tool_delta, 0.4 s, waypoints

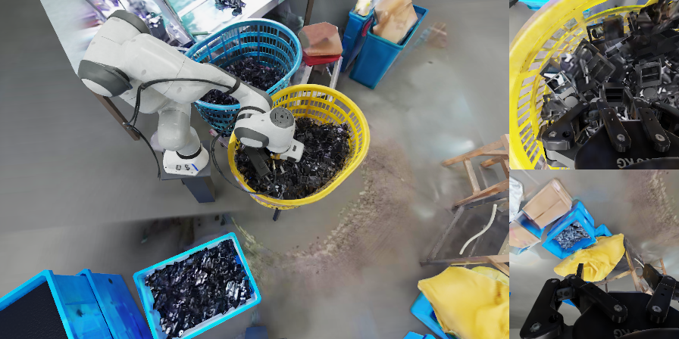R 407 714 -339, 46 88 7, -10 -2 99, 88. L 76 901 399, 0 100 -1, -46 0 89, 30. Camera 1688, 0 92 40, 100 0 0

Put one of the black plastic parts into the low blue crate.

L500500499500500499470
